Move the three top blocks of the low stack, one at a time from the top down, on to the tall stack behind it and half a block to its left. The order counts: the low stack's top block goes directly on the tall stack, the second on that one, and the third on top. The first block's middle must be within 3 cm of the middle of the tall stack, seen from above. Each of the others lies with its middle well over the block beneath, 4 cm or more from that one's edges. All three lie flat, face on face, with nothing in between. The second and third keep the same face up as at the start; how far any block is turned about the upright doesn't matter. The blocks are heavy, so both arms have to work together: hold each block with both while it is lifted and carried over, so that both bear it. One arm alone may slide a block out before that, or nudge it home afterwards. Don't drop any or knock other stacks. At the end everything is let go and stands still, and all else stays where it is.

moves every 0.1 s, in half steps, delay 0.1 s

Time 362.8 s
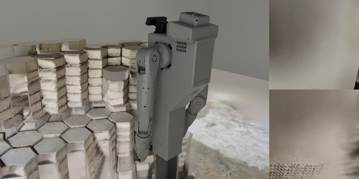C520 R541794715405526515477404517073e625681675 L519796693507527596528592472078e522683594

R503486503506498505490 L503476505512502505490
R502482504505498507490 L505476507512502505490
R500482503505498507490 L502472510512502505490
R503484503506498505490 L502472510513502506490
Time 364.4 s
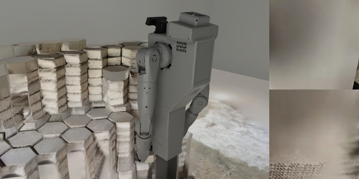C520 R541793713405528514475405519073e628680674 L519795691505527596528592473077e524683591

R503472518511500509490 L505464522516504506490
R505472519511500509490 L505462525516504506490
R505472519512500510490 L504462527516504506490
R503470521511500512490 L502460525516504506490
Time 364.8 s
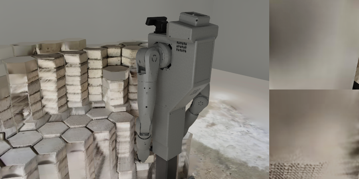C520 R541793712405528514475405519073e629680674 L519795690505527596528592473077e524683590

R503470521511500512490 L504458527516504506490
R505468522512500510490 L504458527518504507490
R503468524512500510490 L502458528518502507490
R503466524514502512490 L503456531518502507490
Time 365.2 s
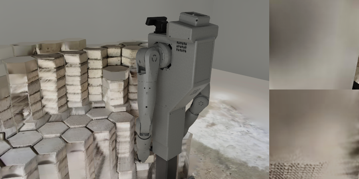C520 R541793711405529514474405520073e630680673 L519794689505526596528592473076e524683589

R503468524512502513490e507498498 L500458531516504509490
R502468525512502513490 L500458531516504509490
R502468525512502513490 L500458534518504507490
R503468524512502513490 L500458534516502506490
